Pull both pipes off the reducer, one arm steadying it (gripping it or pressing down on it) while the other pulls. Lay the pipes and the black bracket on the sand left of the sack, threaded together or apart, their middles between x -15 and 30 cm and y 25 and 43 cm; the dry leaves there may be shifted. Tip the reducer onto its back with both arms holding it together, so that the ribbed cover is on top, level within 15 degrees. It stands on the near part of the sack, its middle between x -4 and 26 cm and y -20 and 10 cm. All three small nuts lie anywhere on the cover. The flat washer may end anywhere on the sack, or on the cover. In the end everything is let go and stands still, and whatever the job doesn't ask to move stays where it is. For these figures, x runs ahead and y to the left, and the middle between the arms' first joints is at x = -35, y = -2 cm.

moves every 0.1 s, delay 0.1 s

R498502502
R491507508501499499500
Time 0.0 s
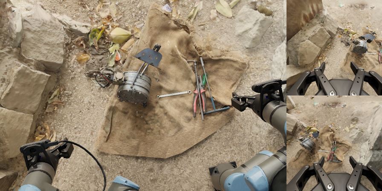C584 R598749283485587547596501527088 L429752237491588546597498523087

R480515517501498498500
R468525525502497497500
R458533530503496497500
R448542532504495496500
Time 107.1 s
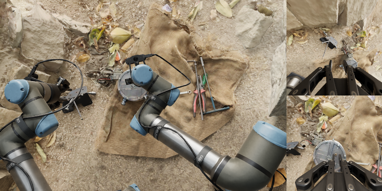C584 R503822305496599514597500526017 L429787284522597511545480587042

R509489492 L502497495502506500500
R509489492 L502497495502506500500
R510488492 L502496496502506500500
R507493495 L501497497502504501500
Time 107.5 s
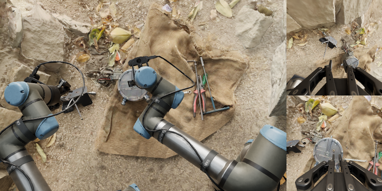C584 R506818302496599514597500526017 L430786282522597511551479583042

R507494494 L501498497502504500491
R508495493 L501498497502504500491
R511492490 L502497496502505500492
R511492490 L502497496502505501500
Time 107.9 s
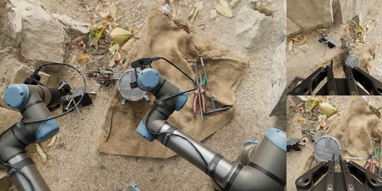C584 R509815300496599514597500526017 L430785281523597512556477580033

R511492490 L502497496502505500500
R511492491 L501497496502505500500
R512493491 L502497496502505500500
R511493491 L502497496501505501500
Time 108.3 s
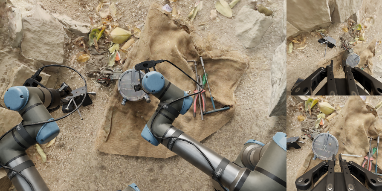C584 R513812297496599514597500526017 L431784280523596513561475575033

R511493490 L502497496501506501490
R511492490 L502497496502506500490
R511492490 L502496496502506500491
R511493491 L502497496502505500500
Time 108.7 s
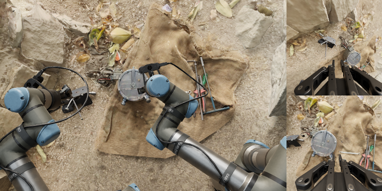C584 R517809293496599514597500526017 L432784278523596513567474570023

R511493491 L501497496502505501500
R512493491 L501496496502505501500
R511492490 L502497496502505500500
R511493491 L502497496502505500500
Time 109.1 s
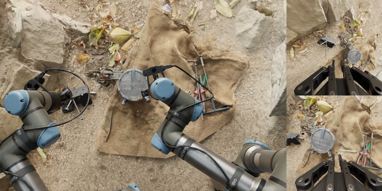C584 R521807290496599514597500526017 L432783277524596514571473565023

R510493491 L502497496502505500491
R511493491 L502497496502505501491
R511492490 L502497496502506500491
R512492490 L502497496502506500500
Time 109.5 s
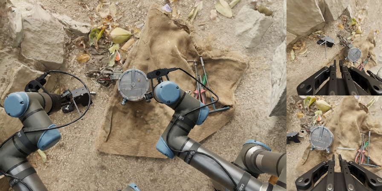C584 R525804287496599514597500526017 L433782276524596514575472560014

R511493490 L501497496502506500500
R511493491 L502497496502505501500
R511493491 L502497496502505501500
R511493491 L502497496502505500500
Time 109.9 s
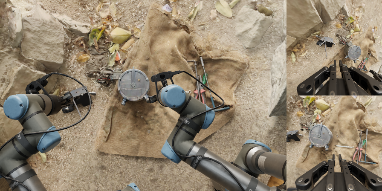C584 R529801283496599514597500526017 L434781274525596515579471553014

R511493490 L501497496502505500500
R511493491 L502498496502505500500
R511492491 L502497496501505501500
R511493491 L502497496501506501500
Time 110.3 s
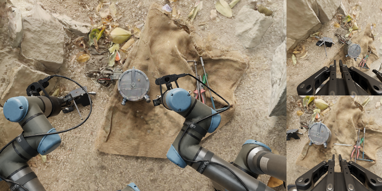C584 R533798280496599514597500526017 L434780273526595515583470548014

R511493490 L502497495502506500500
R511493490 L502496496502506500500
R511492490 L502497496502505500500
R511493491 L501497497502505501500
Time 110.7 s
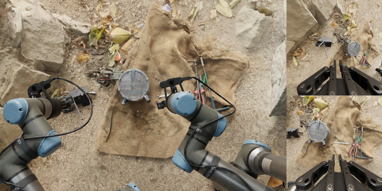C584 R536795277496599514597500526017 L435779271526595515586470541014

R507496495 L501498498502503501500
R506497495 L501498498501503500500
R506497495 L501498497501503500500
R508495493 L501497497501504500500
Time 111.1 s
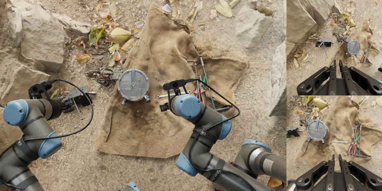C584 R539793274496599514597500526017 L436778271527595515588469536014

R507496494 L501497498501503500500
R506496494 L501498498501503500500
R506497495 L501498498
R505497496 L500498498501502501500
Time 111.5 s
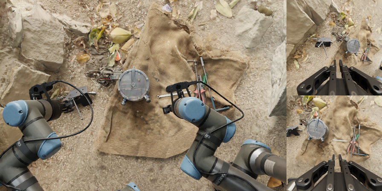C584 R542791272496599514597500526017 L436778270527595515589469532014

R505497496 L501499498501502500500
R504498497 L500499499
R504498497 L501499499501502500500
R504499497 L501499499
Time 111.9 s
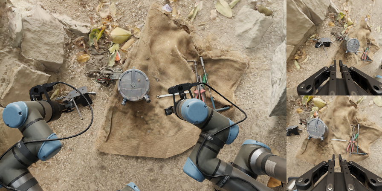C584 R543790271496599514597500526017 L436777269527595516590469530014

R504498497 L501498498501502500500
R503499497 L501499498
R502499498 L501499499501502500500
R502499498 L500500499
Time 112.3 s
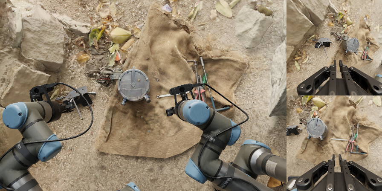C584 R544789270496599514597500526017 L437777269528595516591469528014

R502499498
R502499498 L500499499500501500500
R502500499
R503500499 L501499499500502500500
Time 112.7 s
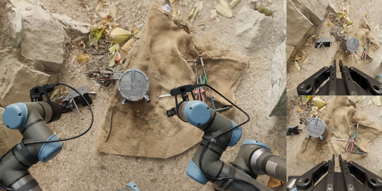C584 R545788269496599514597500526017 L437777269528595516591469527014

R503500499
R503500498
R502500498 L500499499501501500500
R502499498
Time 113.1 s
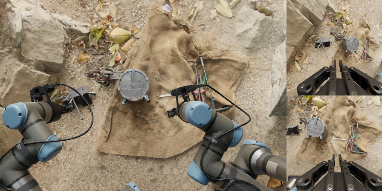C584 R546788269496599514597500526017 L437777268528595516591469526014

R502499499
R502499499 L500500500500501500500
hold
hold
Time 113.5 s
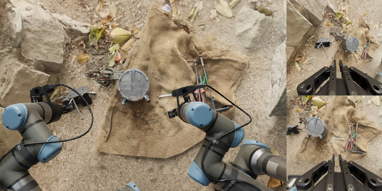C584 R546788268496599514597500526017 L437777268528595516592469525014

hold
hold
L504504501501503501500
L513517505503509501500
L528536510505518501500
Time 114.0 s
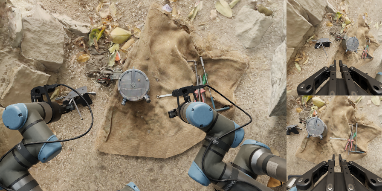C584 R546788268496599514597500526017 L438778269528595516593469522014

L543554513508526502500
L557568511510533502500
L568576504511538502500
L577579494512541502500
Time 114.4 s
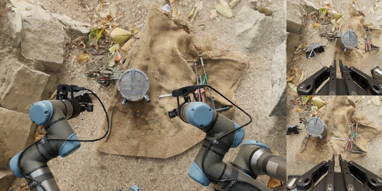C584 R546788268496599514597500526017 L454797272531594516595471487014

L580577484513542502500
L579572474513540502500
L572563468512537502500
L562552465510532501500
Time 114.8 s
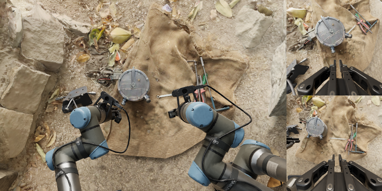C584 R546788268496599514597500526017 L482824267536592514575480437014

L547539469508525500500
L530524479505515500500
L513510490502506500500
L504503497
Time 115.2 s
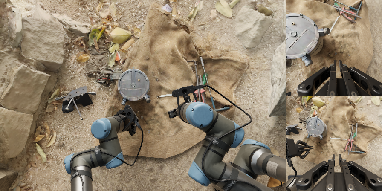C584 R546788268496599514597500526017 L498837257539591512555488417014

hold
hold
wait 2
L504510504
L515531513
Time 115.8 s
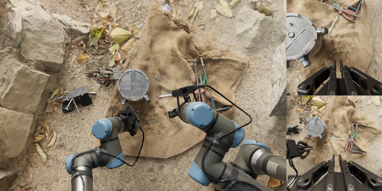C584 R546788268496599514597500526017 L498838257539591512554488417014

L525551519
L525549515
L514527507
L504507502
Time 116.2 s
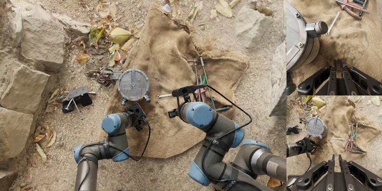C584 R546788268496599514597500526017 L506853262539591511554487417014

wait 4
L500501501
hold
L501502501
L501502500
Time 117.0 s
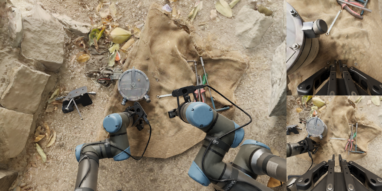C584 R546788268496599514597500526017 L506854262539591512554487417014

L501503500
L500503500
L501503500
L501503499
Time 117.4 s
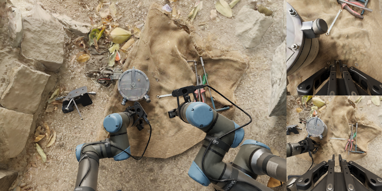C584 R546788268496599514597500526017 L506854263539591512554488417014

L501503499
L501503500
L501503499
L501502499
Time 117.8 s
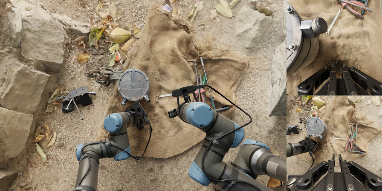C584 R546788268496599514597500526017 L507855263539591512554488417014

L500502500
L501502499
L501502499
L501501499
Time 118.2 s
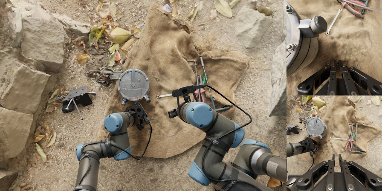C584 R546788268496599514597500526017 L507856263539591512554487417014

L500502500
hold
L501502500
hold
hold
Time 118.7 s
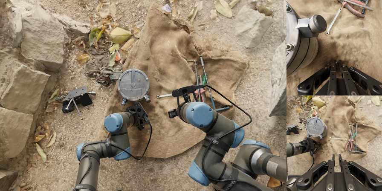C584 R546788268496599514597500526017 L507856263539591512554487417014

L500501500
L500502500
hold
L501501500
hold
L501501500
hold
L500502500
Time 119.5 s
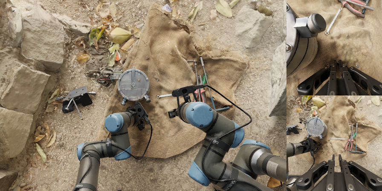C584 R546788268496599514597500526017 L507857263539591512554487417014

L500500500
hold
L500499499
hold
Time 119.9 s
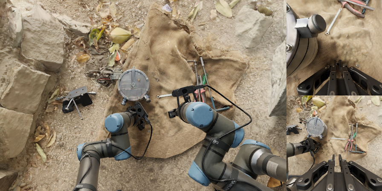C584 R546788268496599514597500526017 L507856263539591512554488417014

hold
hold
hold
L500500501500500500486
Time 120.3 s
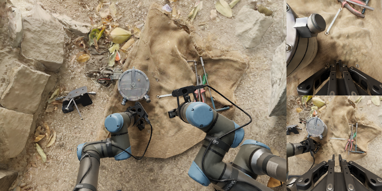C584 R546788268496599514597500526017 L507857263539591512554487417014

L500500501500500500486
L500500500500500500487
L500500500500500500492
L500500500500500500492
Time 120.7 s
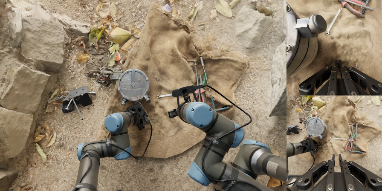C584 R546788268496599514597500526017 L507856263539591512554487417009

L500500500500500500492
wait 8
L498495499
L495489498
L492470500502499501492
L490456502504498502492
L492446515507496505492
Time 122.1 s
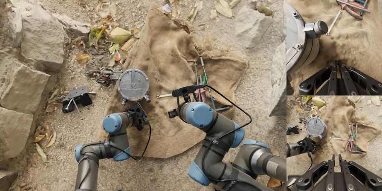C584 R546788268496599514597500526017 L505850262538591513555488417009

L495447526508494506492
L499447534509493507492
L499447533509493506492
L499466521506496504492
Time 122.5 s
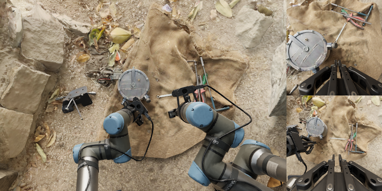C584 R546788268496599514597500526017 L504831271530592524561501421009

L499485509502499501492
hold
hold
hold
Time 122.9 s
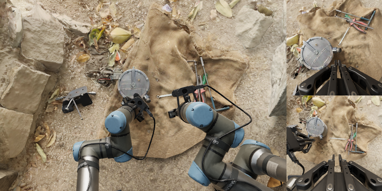C584 R546788268496599514597500526017 L503825275528592528563505422008

hold
L500500521
L498503559
L498506574
L498506548
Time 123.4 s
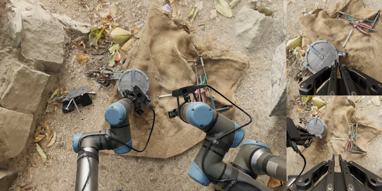C584 R546788268496599514597500526017 L503825287528592528563505422008

L500504513
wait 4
L500502499
hold
L500502500
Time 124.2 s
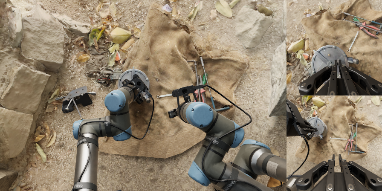C584 R546788268496599514597500526017 L502827295528592528563505422008

L500503500
L500503500
L500503500
L500502500
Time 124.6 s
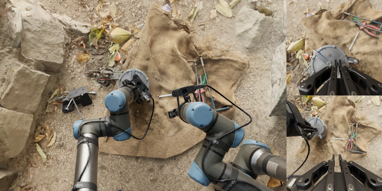C584 R546788268496599514597500526017 L502827295528592528563505422008

L500503500
L501502500
L500502500
L500502500
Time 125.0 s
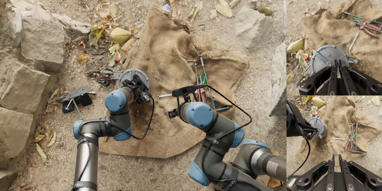C584 R546788268496599514597500526017 L503828295528592528563505422008

hold
hold
L500501500
hold
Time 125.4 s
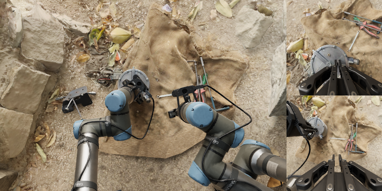C584 R546788268496599514597500526017 L503829295528592528563505422008

L500502500
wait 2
L500501500
hold
L500502500
L500500500
hold
L500499499
L500498500
L500497500
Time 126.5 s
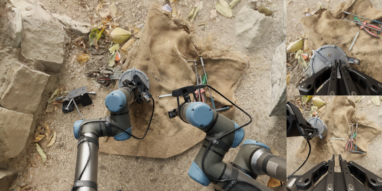C584 R546788268496599514597500526017 L503829295528592528563504422008

L500496501
L500497501
L500497502
L500498501
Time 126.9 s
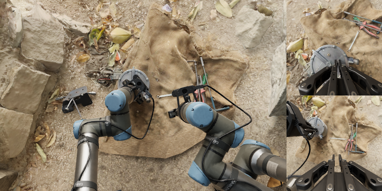C584 R546788268496599514597500526017 L503829295528592527563504422008

L500498501
hold
hold
hold
L500499500501500500514
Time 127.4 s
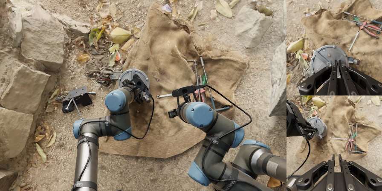C584 R546788268496599514597500526017 L503828295528592528563505422008

L500499500501499501512
L500498500501499501512
L500497500
L500491500
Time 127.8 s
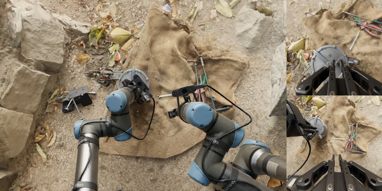C584 R546788268496599514597500526017 L503828295527592529563506423020

L500486500
L503476482502497495500
L505470464503494490500
L507466449504491487500
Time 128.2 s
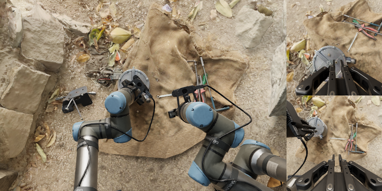C584 R546788268496599514597500526017 L503822292529591530565504424020

L507466450504491487500
L505479468503494492500
L502491487501498497500
hold
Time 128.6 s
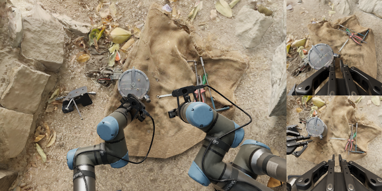C584 R546788268496599514597500526017 L505811277538585537572499430020

hold
hold
hold
L498505500501499499500
L496520498501498498500
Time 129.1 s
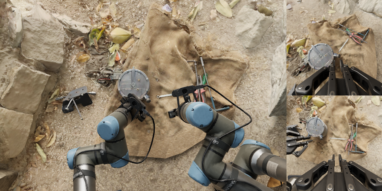C584 R546788268496599514597500526017 L505812277537585537572499430020

L493539493501497496500
L492555486500496494500
L491561478501495493500
L493559471502495492500
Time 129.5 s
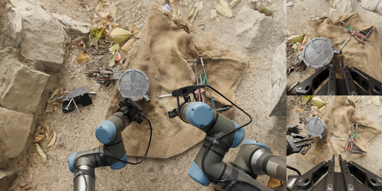C584 R546788268496599514597500526017 L503826274540582540574496433020

L497551467502495493500
L500540466502495493500
L502529470501496495500
L502517479501497496500
